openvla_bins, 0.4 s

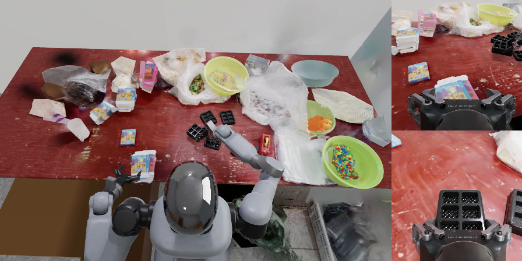R 10 19 1527, -51 1 86, 65 -65 40, 93. L -355 211 1225, 21 -39 90, 96 26 -11, 102. Camera 1359, 1 -52 -85

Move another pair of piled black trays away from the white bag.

90 118 141 127 145 154 204 128 128 128 128 128 128 255
